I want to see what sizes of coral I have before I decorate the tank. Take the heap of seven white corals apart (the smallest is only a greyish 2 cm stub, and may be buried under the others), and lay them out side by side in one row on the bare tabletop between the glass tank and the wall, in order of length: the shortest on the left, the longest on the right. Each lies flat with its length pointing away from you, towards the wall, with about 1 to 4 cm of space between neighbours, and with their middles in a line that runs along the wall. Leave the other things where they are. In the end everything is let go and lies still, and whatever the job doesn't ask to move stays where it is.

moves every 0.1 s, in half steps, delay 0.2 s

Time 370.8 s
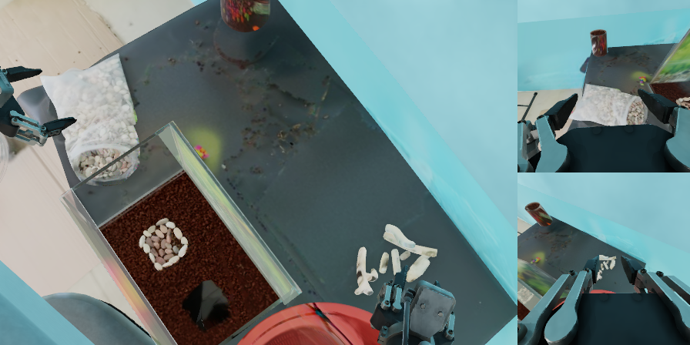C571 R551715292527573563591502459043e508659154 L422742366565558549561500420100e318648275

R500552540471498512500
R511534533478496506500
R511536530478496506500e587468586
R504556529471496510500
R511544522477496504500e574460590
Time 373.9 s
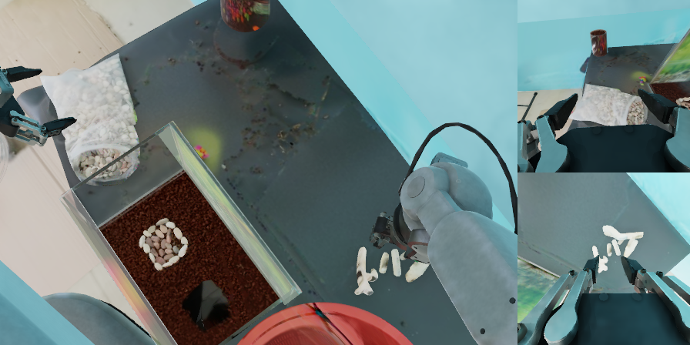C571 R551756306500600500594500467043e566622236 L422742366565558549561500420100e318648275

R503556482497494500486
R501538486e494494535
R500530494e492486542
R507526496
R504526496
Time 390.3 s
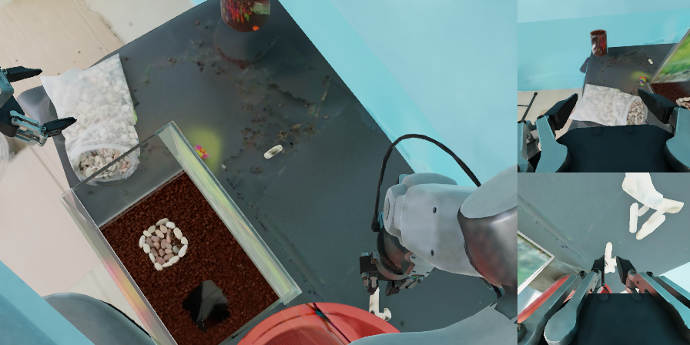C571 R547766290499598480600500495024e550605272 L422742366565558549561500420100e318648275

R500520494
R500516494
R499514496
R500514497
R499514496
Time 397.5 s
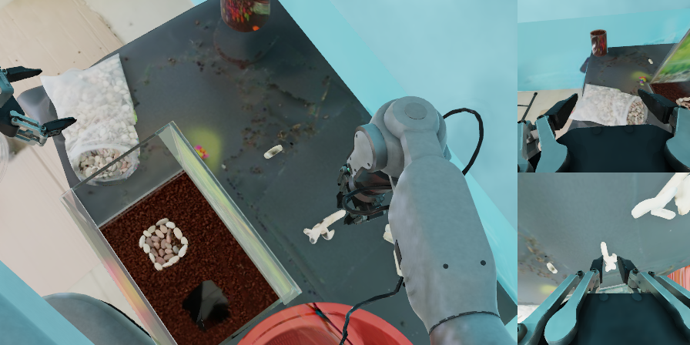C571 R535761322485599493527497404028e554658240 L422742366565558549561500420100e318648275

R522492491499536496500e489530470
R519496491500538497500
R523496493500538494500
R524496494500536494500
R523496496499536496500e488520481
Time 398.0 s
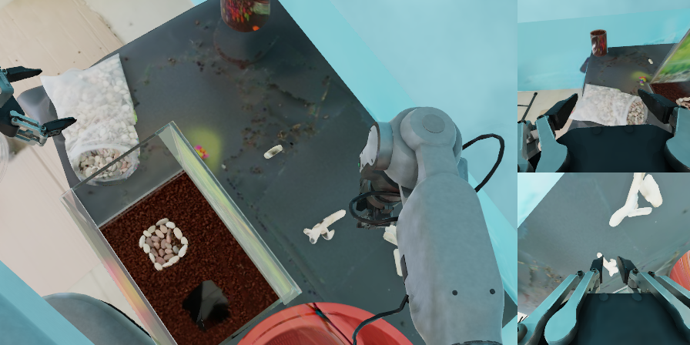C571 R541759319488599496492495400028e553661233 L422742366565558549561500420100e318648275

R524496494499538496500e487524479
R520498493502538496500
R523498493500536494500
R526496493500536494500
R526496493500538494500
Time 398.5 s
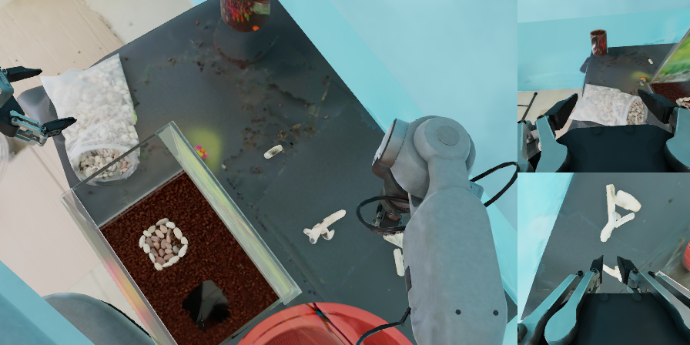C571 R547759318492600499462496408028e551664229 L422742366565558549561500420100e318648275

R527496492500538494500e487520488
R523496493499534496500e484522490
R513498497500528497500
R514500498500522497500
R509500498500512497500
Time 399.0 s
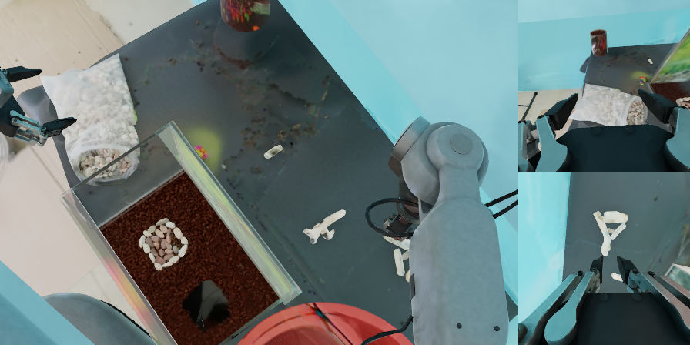C571 R555758315497600500432498427028e550667227 L422742366565558549561500420100e318648275

R507498499500512497500
R509498498500514497500
R513498499500516497500
R513498499500516497500e475532498
R506500498500514500500
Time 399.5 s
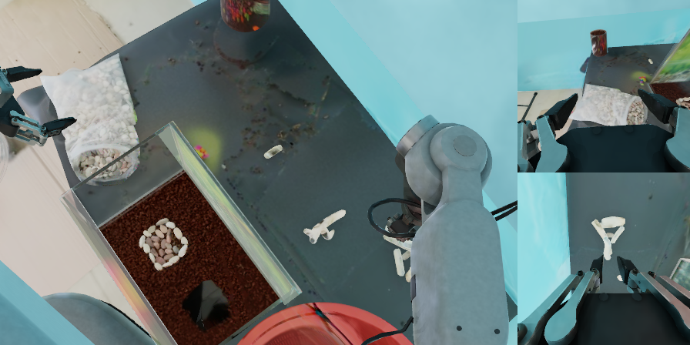C571 R558757314500600500423500436028e548669226 L422742366565558549561500420100e318648275

R497502500501508501500
hold
hold
hold
hold
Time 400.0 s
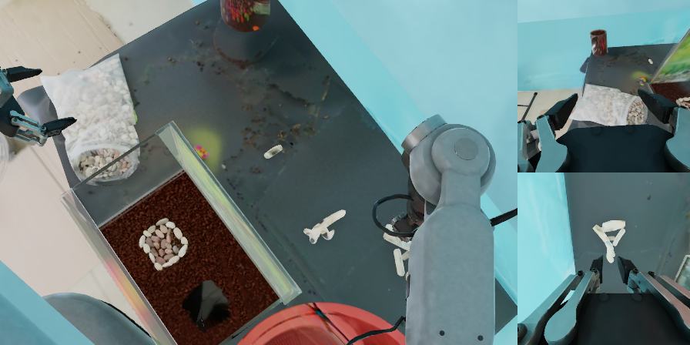C571 R559757314500600500419500441028e544674226 L422742366565558549561500420100e318648275

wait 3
R499518499500504500500
R499532499
R498534494499504501500
R502526496
R501522499
R500520500
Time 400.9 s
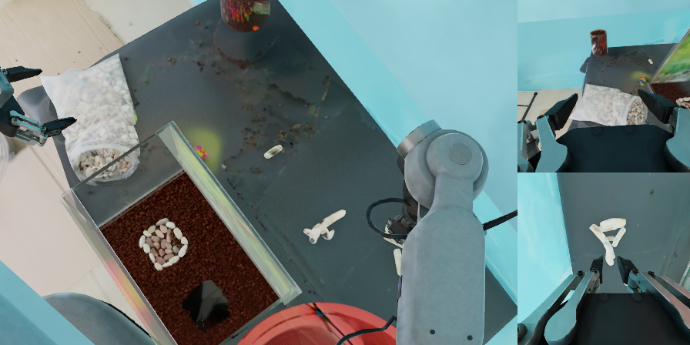C571 R558763314500600500418500443028e541677226 L422742366565558549561500420100e318648275

R501516499
R501514499
R501514499
R500514500e503496500
R500514500e503496500
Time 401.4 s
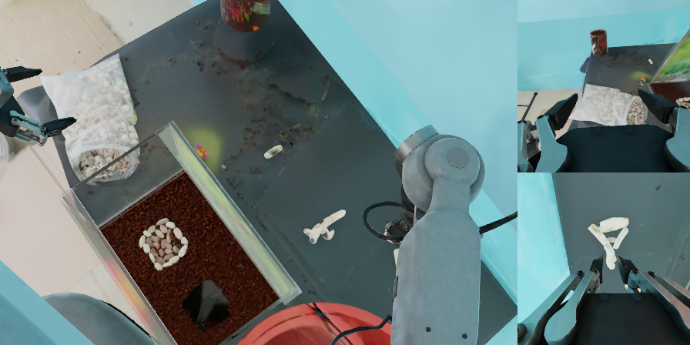C571 R558767314500600500418500443028e540678227 L422742366565558549561500420100e318648275

R506508498
R504502499
hold
hold
R504500499500500500473
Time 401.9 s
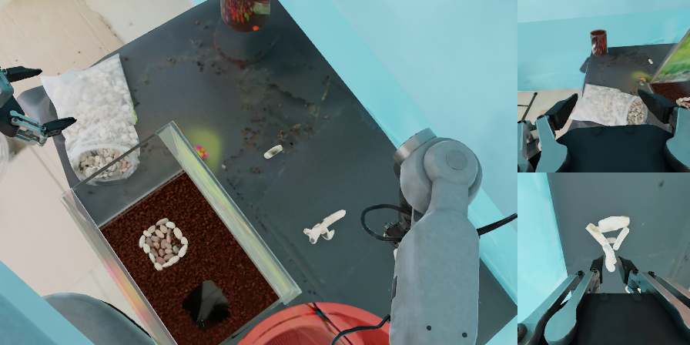C571 R558768314500600499418500443028e540678227 L422742366565558549561500420100e318648275

R504500499500500500472
R503500500500500500483
R503500500500500500484
R503490500500500500484
R503482500500500500484
R504464502
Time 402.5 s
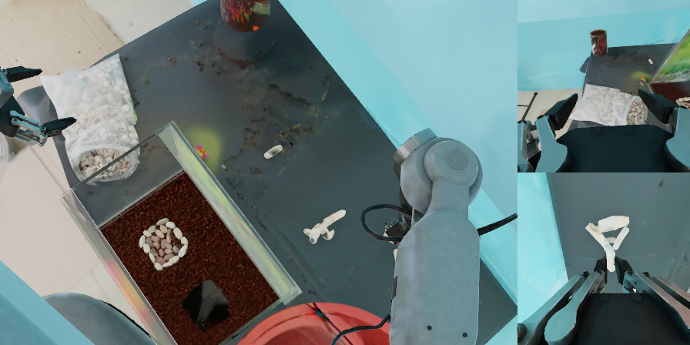C571 R558768314499600499418499443017e540678227 L422742366565558549561500420100e318648275

R501452501
R504466504
R501488504
hold
hold
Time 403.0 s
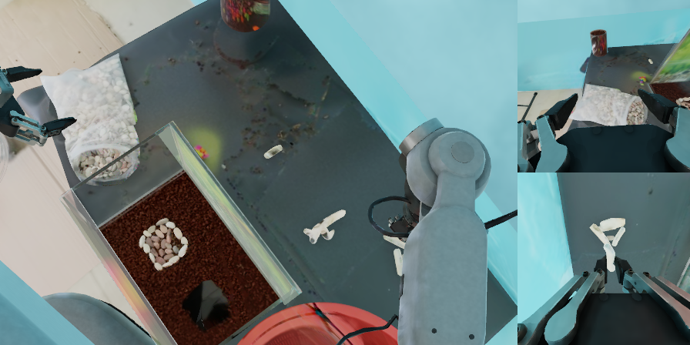C571 R558761314500600500418499443017e542676227 L422742366565558549561500420100e318648275

R485500508501486501490
R468500518501470504490
R457500524501464504490
R457498527501464504490
R459498523502464506490
R459500523502464506490e513482518
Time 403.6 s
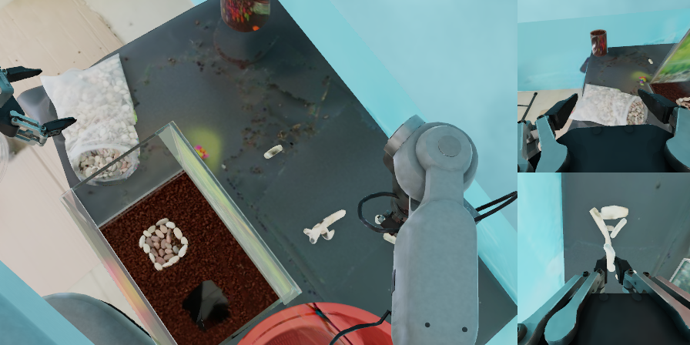C571 R551761318497600500433498426017e542676229 L422742366565558549561500420100e318648275

R460500524501464504490e517478522
R466498522500464503490
R465500523501464504490
R462502523501464504490
R462502523501466504490e511480528
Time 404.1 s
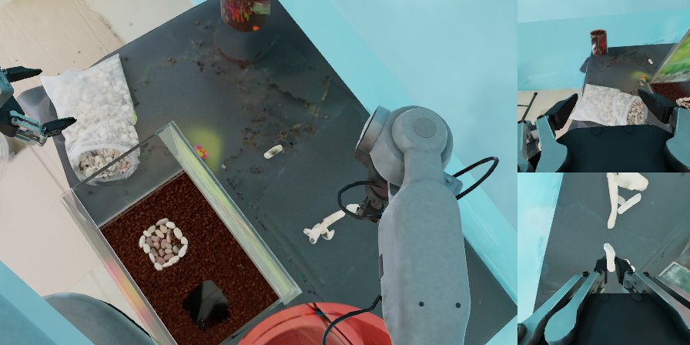C571 R540761324492600500462496408017e544673234 L422742366565558549561500420100e318648275

R460500522501466504490e514478531
R467500523501464501490
R462500523501464504490
R462500523501464504490
R465500523501466504490
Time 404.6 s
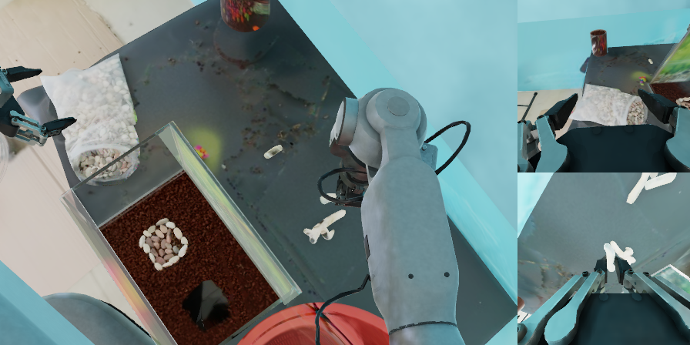C571 R529761330488599498493497400017e544671241 L422742366565558549561500420100e318648275

R462502523501466504490
R463502522500464506490
R465508520500464506490e495486539
R468514521501466504490e495486539
R481526514501472501490
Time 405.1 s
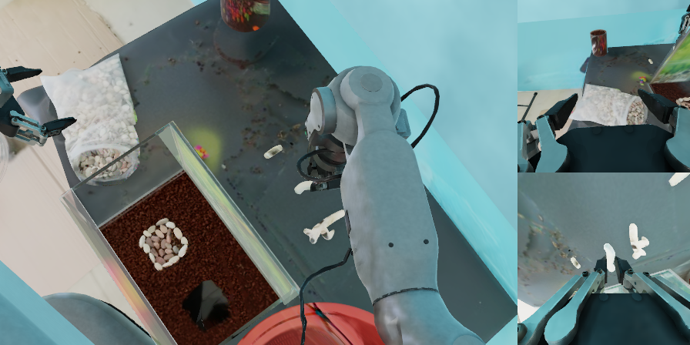C571 R519762335484599494526498403017e542670249 L422742366565558549561500420100e318648275

R488532508501480501490
R496532504499484501490
R499520501499490501490
R501516501
R506516500
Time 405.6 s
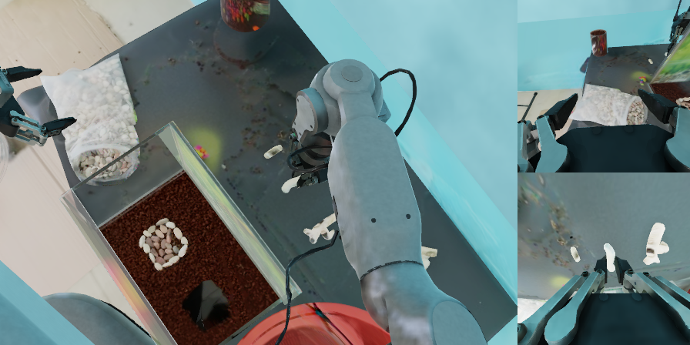C571 R514768338483598491544500410017e539669255 L422742366565558549561500420100e318648275

R501516499
R499516499
R499514499
R499514499e501496504
R499514499e502494506
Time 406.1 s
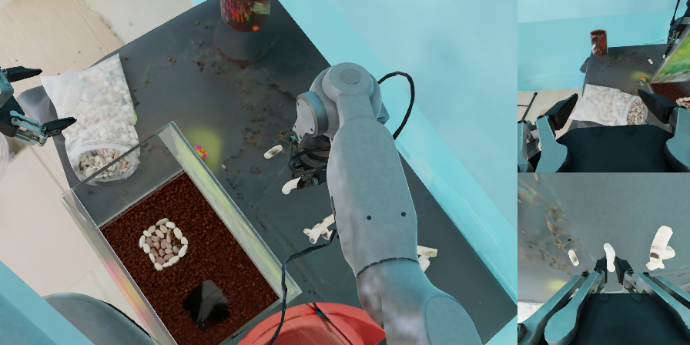C571 R515771338483598492543500410017e538670256 L422742366565558549561500420100e318648275

R503508500
R503506500
R504506499
R504506499
R504506499
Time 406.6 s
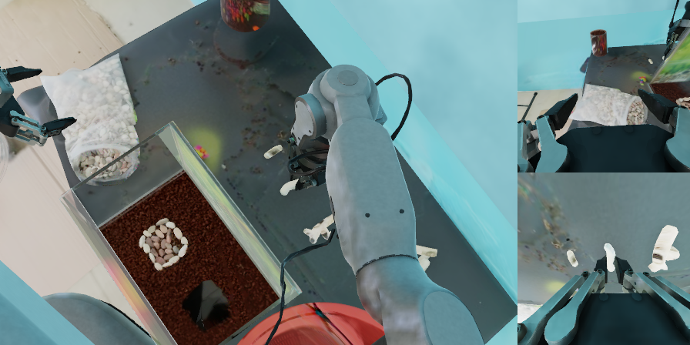C571 R514773338483598492544500410017e538669257 L422742366565558549561500420100e318648275

R504506499
R504506499
R504506499
R504506499
R504506499
R504506499
R504506499
R504506499
R504506499
R504506499500502500514
R504506499500502500509
R504506499499500499507
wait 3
R501478499
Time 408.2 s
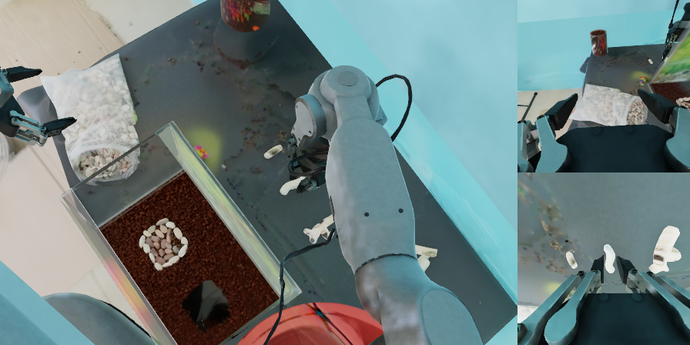C571 R515773338483598491543500410025e539669257 L422742366565558549561500420100e318648275

R501456499
R514436498503510497500
R526430490503520495500
R542454479503522495500
R551480473503522495500
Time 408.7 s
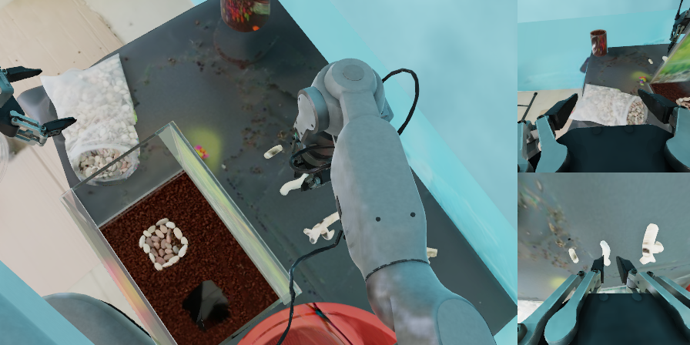C571 R517765336485598491539498408025e542667254 L422742366565558549561500420100e318648275

R554496468502522496500
R554498468502522496500
R557498468502524493500
R554500468500522494500
R552500468502520496500
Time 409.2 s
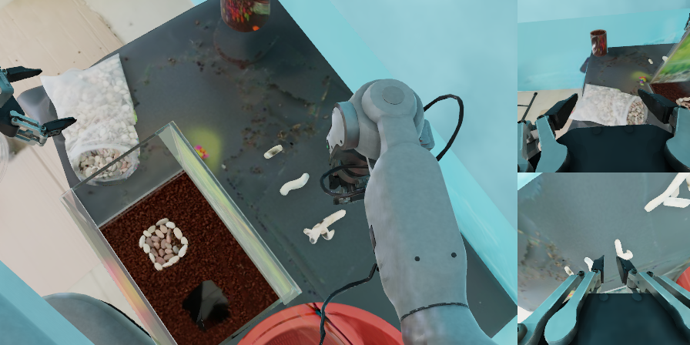C571 R533760328490599496516498401025e549664241 L422742366565558549561500420100e318648275

R559500467503524495500
R556500467500522494500
R554500468500522494500
R556500469503522495500e502504460
R554502468502520496500e501504462
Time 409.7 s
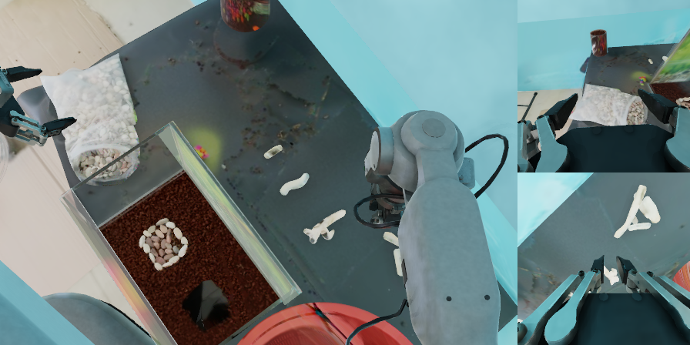C571 R548760320494600498496498400025e552663232 L422742366565558549561500420100e318648275

R528502480500514497500
R525500486500512497500
R526500485500510497500
R529500485500510497500
R522500489501510499500
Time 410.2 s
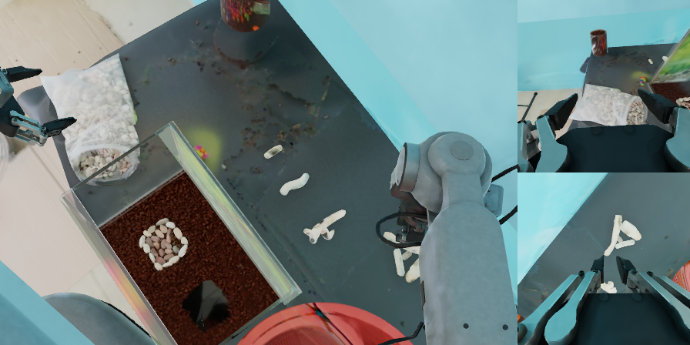C571 R558761314498600499484499401025e553663226 L422742366565558549561500420100e318648275

R519502488501508499500
R515502490501506499500
R510500494501506499500
R512500495
R510500496500504500500
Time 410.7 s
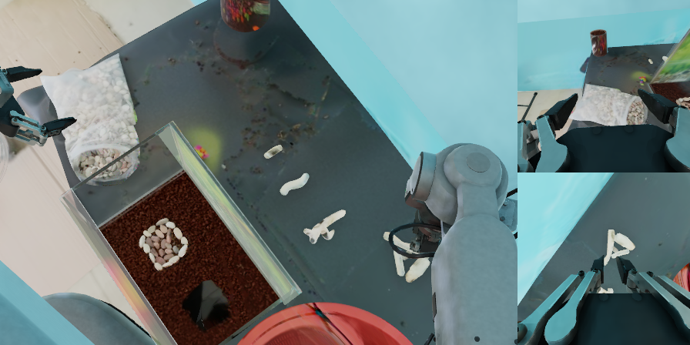C571 R562761311499600500478499402025e553662223 L422742366565558549561500420100e318648275

R510500494500506500500
R509500495
R504500496
hold
hold
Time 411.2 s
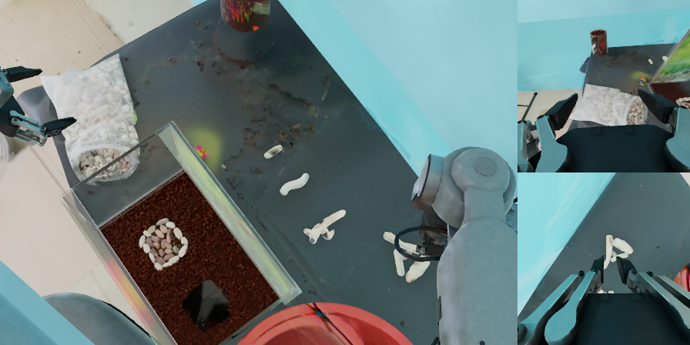C571 R564761310500600500475500403025e553662222 L422742366565558549561500420100e318648275

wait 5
R503516500500502500500
R503530500500504500500
R500532497
R500526497
R500522497
R500520497
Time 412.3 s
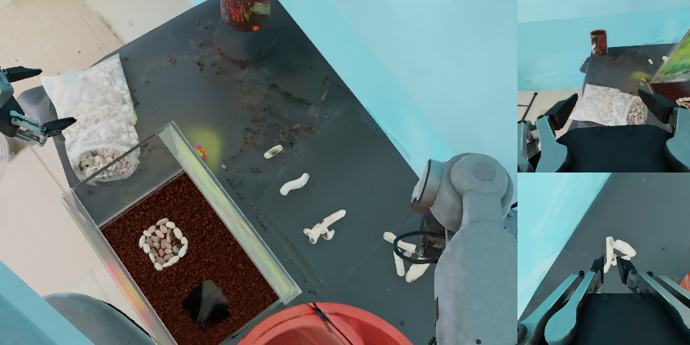C571 R565766310500600500472500404025e552664223 L422742366565558549561500420100e318648275

R500518497
R499516499
R499514499
R499514499e490514501
R499514499e490514501
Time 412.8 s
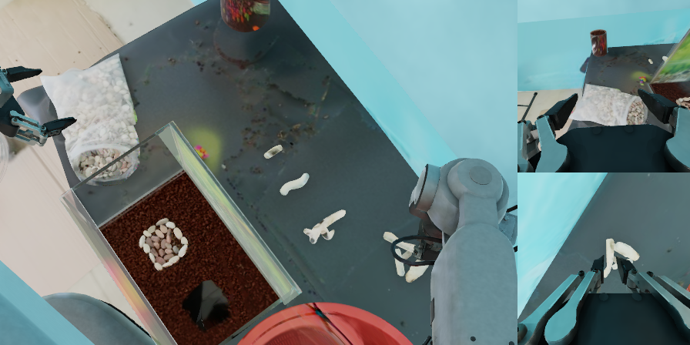C571 R565769310500600500472500404025e551665224 L422742366565558549561500420100e318648275

R496508498
hold
hold
hold
R503500500500500500475
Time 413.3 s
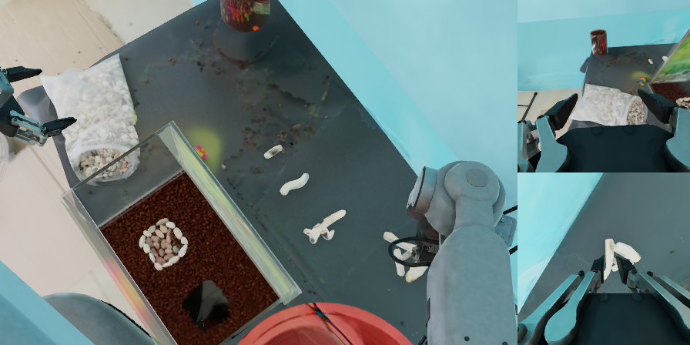C571 R565771310500600500472500404025e550667224 L422742366565558549561500420100e318648275

R503500500500502500475
R500500500500502500485
R499500501500500500488
R497488500500500500488
R497476500500500500488
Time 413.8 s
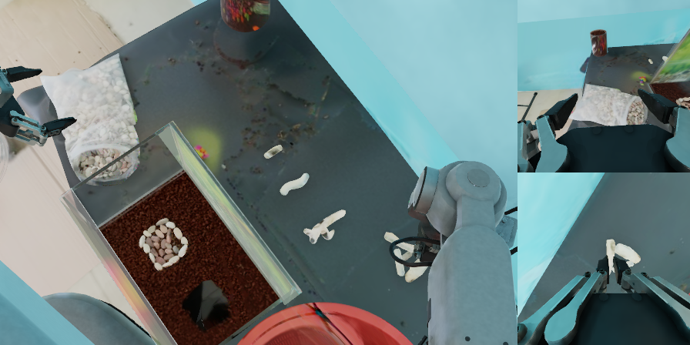C571 R565771310500600500472500404013e551666223 L422742366565558549561500420100e318648275

R500452503
R501434504
R502454509
R501484507
R497498500
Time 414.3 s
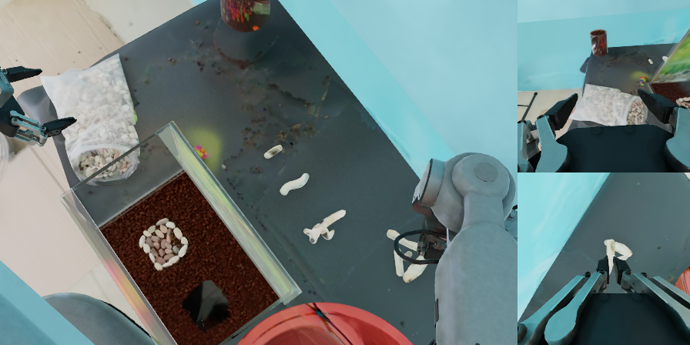C571 R565761310500600500472500404013e552664222 L422742366565558549561500420100e318648275

hold
hold
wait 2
R483500499500486503490
R469502498498470504490
R463500501498466507490
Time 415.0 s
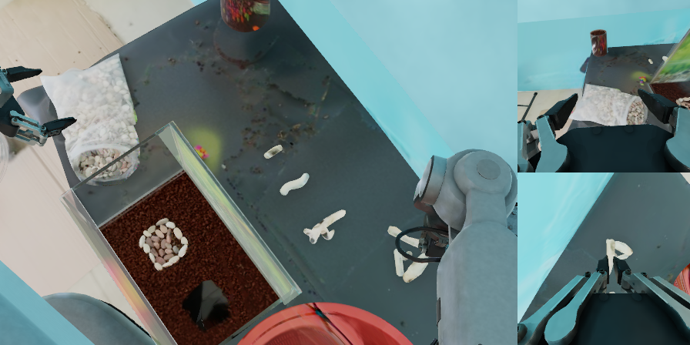C571 R564761310499600500475500403013e553663222 L422742366565558549561500420100e318648275

R466498501498466507490
R464498502498466507490
R463500501498466507490
R462500502500466506490
R463500501500466506490
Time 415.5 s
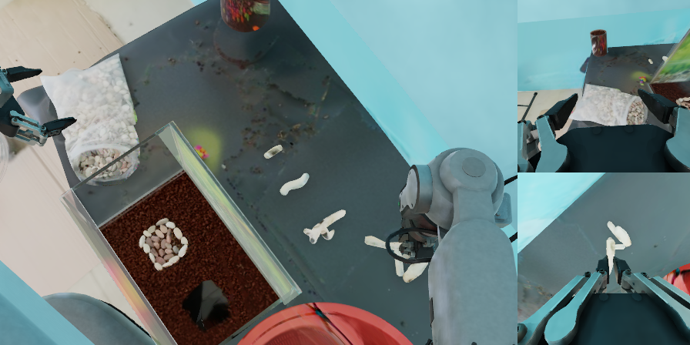C571 R554761309493600497507497400013e553662222 L422742366565558549561500420100e318648275

R462500502498464507490
R464498502498464507490
R464500502498466507490
R465504499498466507490
R466512501499466508490e507486520
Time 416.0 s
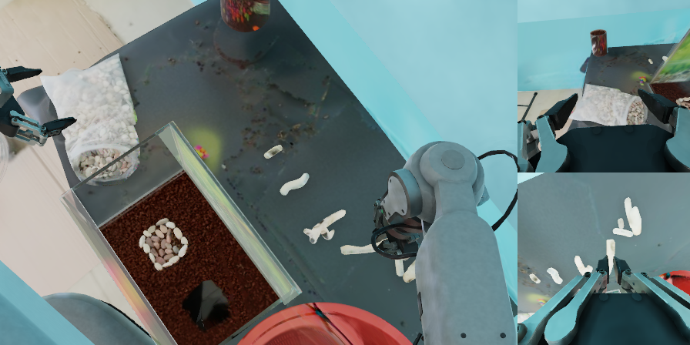C571 R545762309489599492538497407013e553662225 L422742366565558549561500420100e318648275

R472518501500466506490e508482525
R484526500498472504490
R490530501498480504490
R496528498499486501490
R499522499500492500490e507486517
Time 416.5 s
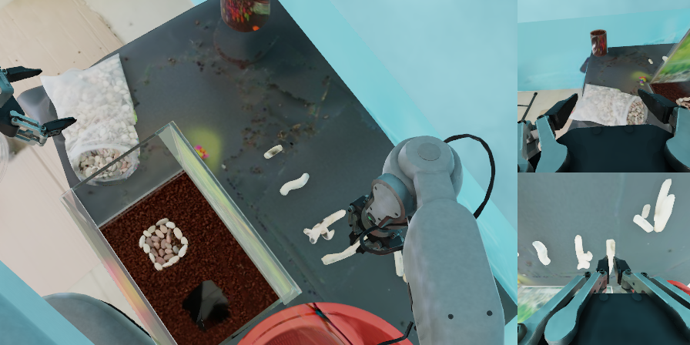C571 R538767309485598488561500421013e554660230 L422742366565558549561500420100e318648275

R497520500e509480516
R507514499
R503512500
R500512503
R500514500
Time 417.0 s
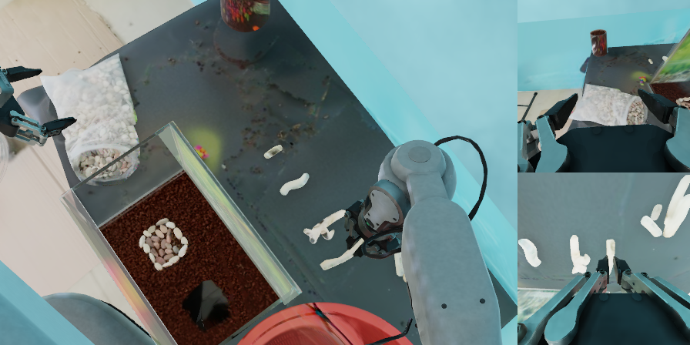C571 R538771309486598488564500423013e555659233 L422742366565558549561500420100e318648275

R501516499e503490513
R499510499e505488512
hold
hold
hold
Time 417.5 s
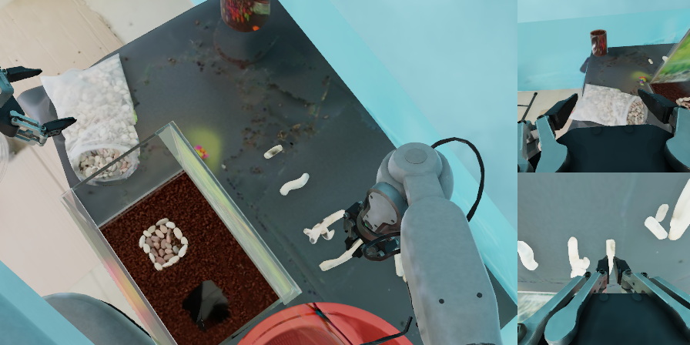C571 R538773309486598488564500423013e555658234 L422742366565558549561500420100e318648275

R500502500500500500514
R500502500500500500510
R501500501500500500508
hold
hold
hold
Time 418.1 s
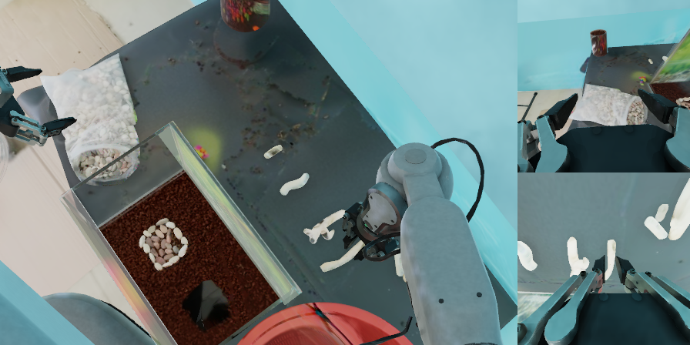C571 R538773308486598488564500423022e555658234 L422742366565558549561500420100e318648275

hold
R501476501
R500452500
R523436499504496496500
R543434497510492491500
R563460490512490489500
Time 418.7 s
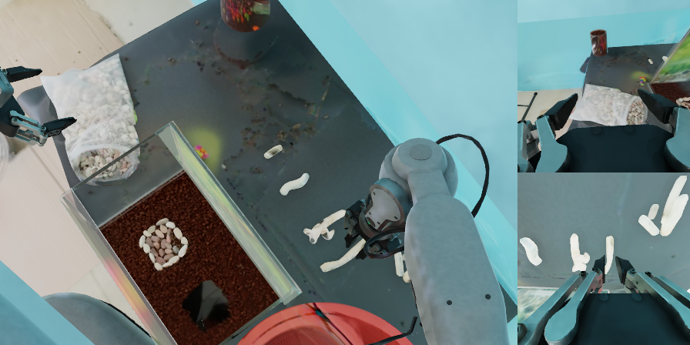C571 R539766308486598488564500423022e557655232 L422742366565558549561500420100e318648275

R564486488510490491500
R562500483506492492500e514472477
R539500490504494496500e513470491
R536500489503496495500
R536502489503496495500
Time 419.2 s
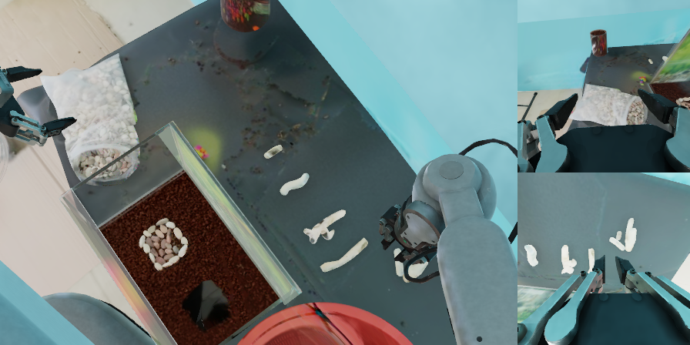C571 R554761306495600495570500428022e561648224 L422742366565558549561500420100e318648275

R535502488503496497500
R527502492503496497500e509474498
R525500492e510470502
R523500493502498496500
R519500494
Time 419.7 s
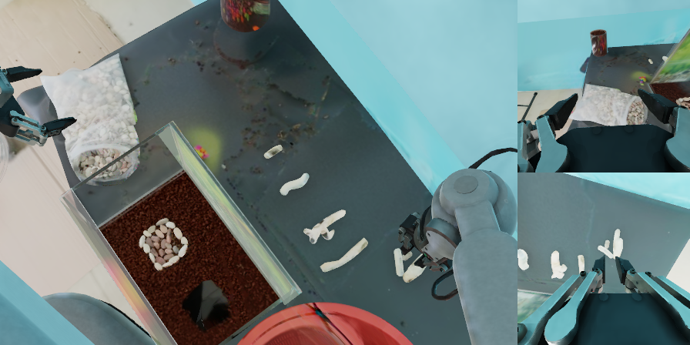C571 R561761304498600498572501431022e562643222 L422742366565558549561500420100e318648275

R513502494
R513502497501498499500e508474509
R514500495e509468510
R517498493500498497500
R509500498
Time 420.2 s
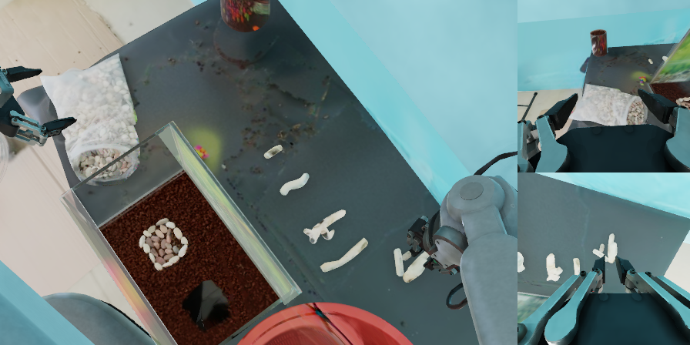C571 R564762303499600500573500432022e564640223 L422742366565558549561500420100e318648275

R504502496
hold
hold
R501520499500504500509
R503534497500506500509
R499538496499506499506
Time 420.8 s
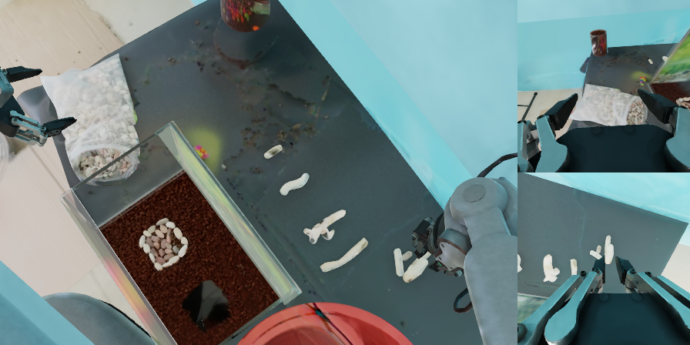C571 R566762303500600500573500432023e564638223 L422742366565558549561500420100e318648275

R499524496e500496518
R497520497e502490520
R504518499
R504518499
R501516499
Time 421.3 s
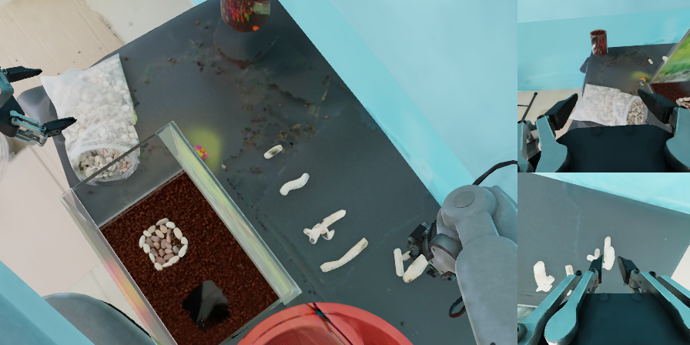C571 R566769303500600500571500430030e564639227 L422742366565558549561500420100e318648275

R497516497e502490517
R497514497e502488520
R503512497
R503510500
R500506500
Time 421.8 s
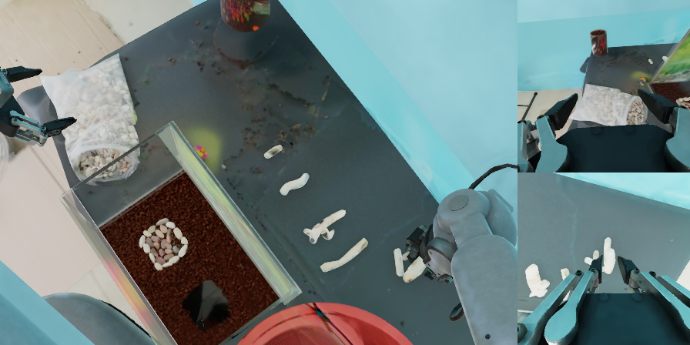C571 R566773303501600500571500430030e564638230 L422742366565558549561500420100e318648275

R499504499e501494507
Re501494507
hold
hold
R500500503500500500470
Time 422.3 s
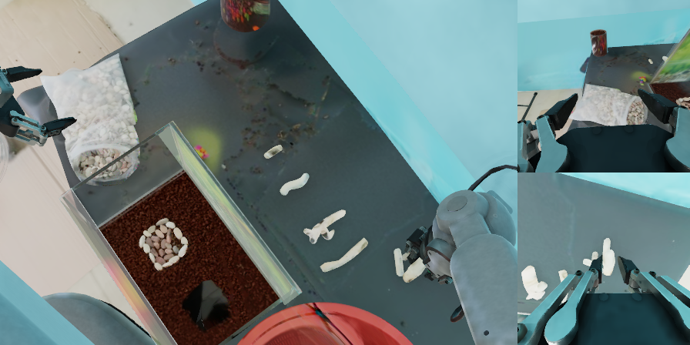C571 R566773302501600500571499430030e563638231 L422742366565558549561500420100e318648275

R500500503500500500470
R500500500500500500480
R499500499500500500480
R499486499500500500480e505476509
R499472499e508466506
